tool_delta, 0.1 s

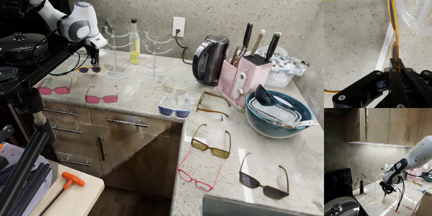R -330 567 1044, -1 98 19, -10 -19 98, 4. Camera 613, 3 63 78, 100 -5 0

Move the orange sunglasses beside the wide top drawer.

R494496442502501493496
